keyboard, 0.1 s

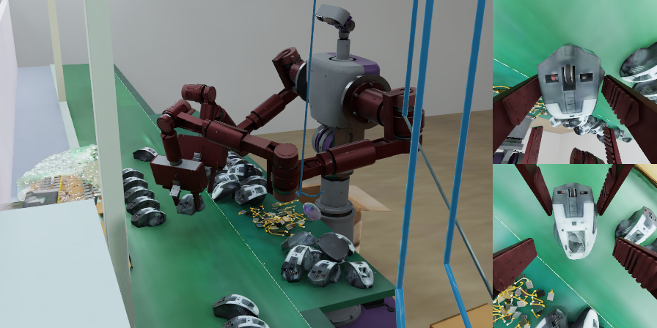R -157 695 1693, -14 94 -31, -91 0 42, 87. L -184 726 1637, 14 95 29, -90 0 43, 66. Camera 836, 0 34 94, 100 0 0

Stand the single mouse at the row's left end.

R> a2 f8 s8 L> x4
